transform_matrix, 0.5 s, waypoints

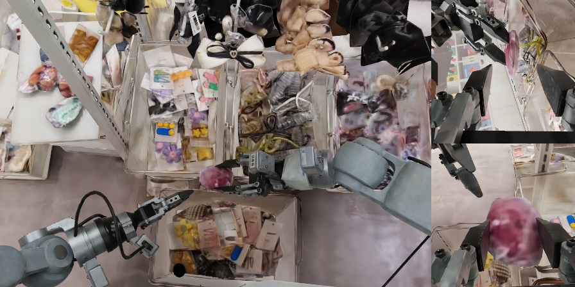R 323 82 246, -4 89 -46, 100 5 0, 46. L 275 143 258, 56 -80 -23, -4 25 -97, 45. Camera 103 64 1082, 34 3 -94, 10 -100 0
right matrix: -0.022 0.999 -0.043 0.323 0.457 0.048 0.888 0.082 0.889 0.000 -0.458 0.246; gripper: 0.046
left matrix: -0.829 -0.037 0.558 0.275 -0.548 0.253 -0.797 0.143 -0.112 -0.967 -0.229 0.258; gripper: 0.045

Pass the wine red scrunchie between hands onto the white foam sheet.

right matrix: -0.035 0.997 -0.069 0.319 0.454 0.077 0.887 0.089 0.890 0.000 -0.456 0.245; gripper: 0.000
left matrix: -0.828 -0.034 0.560 0.276 -0.549 0.254 -0.796 0.144 -0.115 -0.967 -0.229 0.257; gripper: 0.046
